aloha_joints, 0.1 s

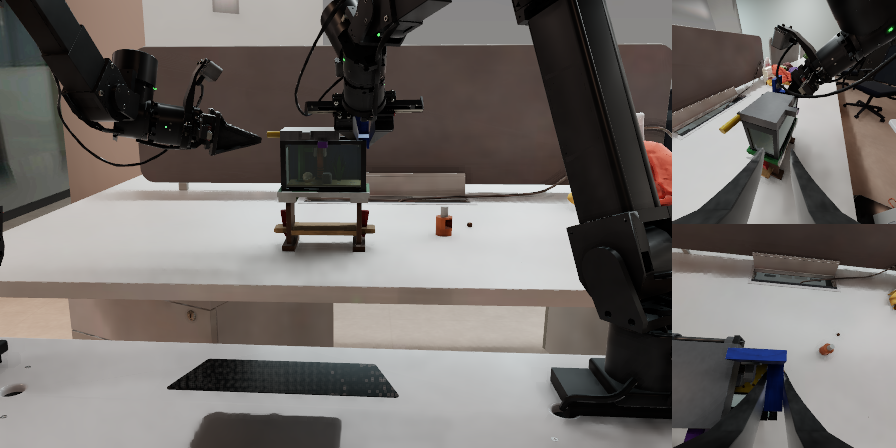R joints 35 112 97 -30 24 22, 474 -55 175, 74 2 -67, 4 -100 1, 16. L joints -4 100 57 22 59 22, 420 114 181, 38 -91 -18, -92 -38 -2, 29. Camera -474 -85 264, 97 8 -23, 8 -100 0
[-0.069, 1.746, 0.989, 0.391, 1.034, 0.385, 0.33, 0.613, 1.958, 1.688, -0.529, 0.423, 0.392, 0.19]

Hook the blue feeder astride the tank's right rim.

[-0.069, 1.746, 0.989, 0.391, 1.034, 0.385, 0.34, 0.613, 1.949, 1.682, -0.510, 0.428, 0.388, 0.00]
